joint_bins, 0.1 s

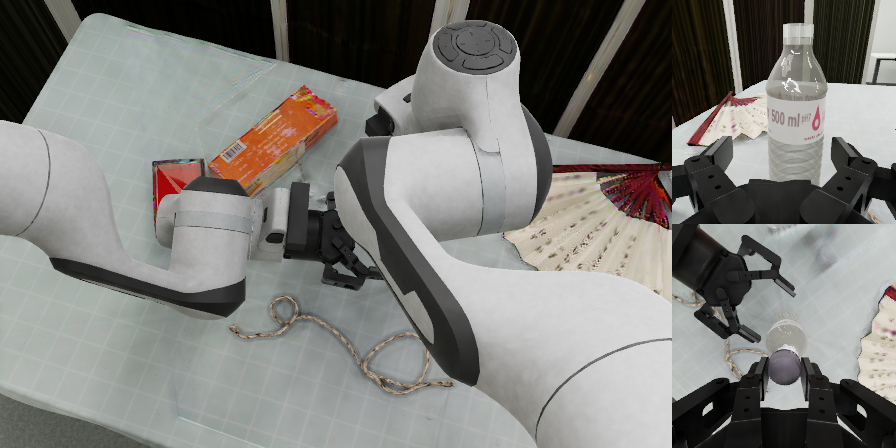R joints -4 10 30 -113 -6 122 -71, 536 -7 260, 0 0 -100, 81 -58 0, 28. L joints 50 48 -51 -129 -83 135 118, 539 31 119, 29 -95 -16, -96 -29 -2, 85. Camera 160 -18 1028, 38 13 -91, 33 -94 0

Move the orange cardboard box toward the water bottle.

128 128 128 128 128 128 128 0 132 122 129 126 131 126 121 255
